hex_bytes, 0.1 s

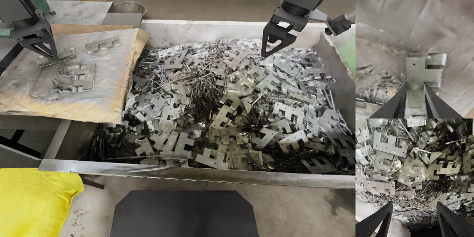R 236 257 369, -7 100 5, -52 1 -85, 66. L -356 291 383, -1 100 0, -44 0 90, 24. Base. Camera 503, 0 86 51, 100 0 0

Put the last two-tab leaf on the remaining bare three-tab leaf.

8008008008008008005757E77F281C80E7F0805DD7800800800
